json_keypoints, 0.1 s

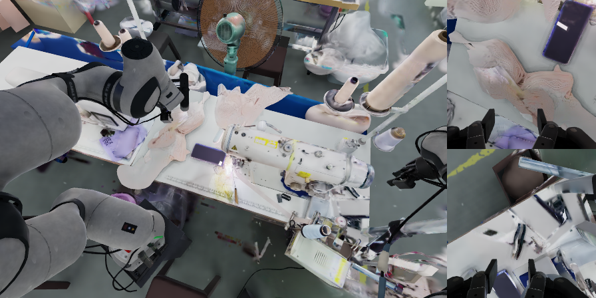R 672 -321 211, -5 9 -99, -98 17 7, 43. L 381 476 246, 13 14 -98, -74 -64 -19, 58. Camera 134 23 920, 34 26 -91, 61 -79 0
{"right": {"points": [677.9, -332.4, 330.6, 703.0, -326.4, 209.2, 640.7, -315.6, 213.4]}, "left": {"points": [365.7, 459.1, 363.5, 352.5, 451.0, 238.3, 410.3, 501.3, 253.3]}}

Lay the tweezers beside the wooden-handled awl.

{"right": {"points": [690.8, -332.6, 296.1, 713.8, -326.9, 174.3, 652.5, -313.1, 179.8]}, "left": {"points": [352.7, 501.8, 359.6, 346.9, 484.6, 234.7, 400.8, 539.4, 249.2]}}
